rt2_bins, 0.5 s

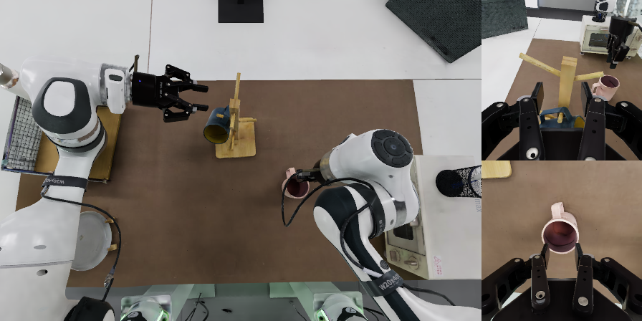R 525 -208 184, -7 11 -99, 0 -99 -11, 41. L 720 95 346, 0 -94 -34, -100 -3 7, 48. Camera 479 12 882, 15 -1 -99, -2 -100 1

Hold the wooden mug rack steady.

0 148 148 154 140 103 162 135 119 144 119 147 139 166 138
